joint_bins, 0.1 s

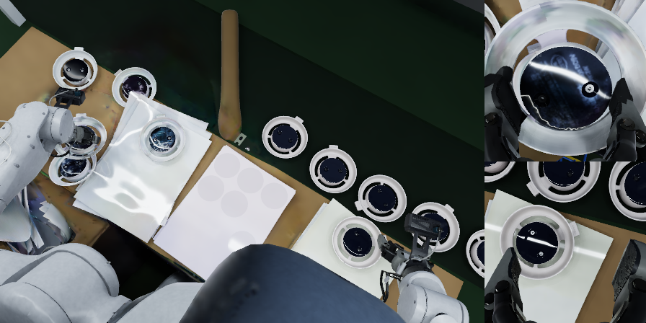R joints -85 -64 86 -118 -64 2 73, 434 -249 169, 59 16 -79, 26 -97 -1, 98. L joints 124 -31 -119 -90 27 11 -62, 228 654 118, 13 24 -96, 44 -88 -16, 88. Camera 163 51 1064, 26 16 -95, 53 -85 0

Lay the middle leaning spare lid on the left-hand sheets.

130 127 126 129 126 129 130 205 130 125 126 123 128 129 128 105
